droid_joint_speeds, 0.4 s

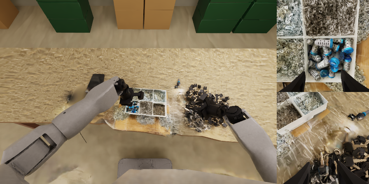R joints 18 -37 6 102 -5 -24 38, 448 -274 129, 48 50 -72, 74 -67 3, 39. L joints 25 35 -53 -86 -24 27 66, 497 108 85, -3 -26 -96, -99 10 0, 53. Torso joints -96. Base. Head 0 63. Camera 158 58 884, 45 0 -89, 0 -100 0

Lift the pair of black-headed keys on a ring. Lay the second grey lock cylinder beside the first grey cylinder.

[-0.15, -0.07, 0.17, -0.21, 0.07, 0.09, 0.15, 0.57, 0.03, -0.09, -0.06, 0.01, -0.05, 0.04, 0.00, 0.40, 0.000, 0.000, 0.000, 0.000, 0.00, 0.00]
